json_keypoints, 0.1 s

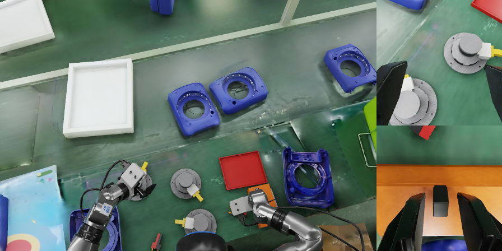R 223 -222 52, 2 -17 -99, 99 16 -1, 27. L 308 157 214, 50 -57 -64, -74 -67 1, 68. Camera 47 34 1167, 42 -2 -91, -6 -100 0
{"right": {"points": [220.7, -201.8, 170.1, 199.6, -226.0, 52.1, 246.0, -218.5, 51.7]}, "left": {"points": [247.5, 226.3, 291.2, 275.3, 128.0, 214.4, 340.9, 186.9, 213.3]}}

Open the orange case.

{"right": {"points": [219.7, -201.0, 170.1, 201.2, -224.7, 52.1, 242.2, -218.1, 51.7]}, "left": {"points": [247.5, 226.4, 291.2, 275.1, 127.9, 214.5, 340.9, 186.8, 213.4]}}
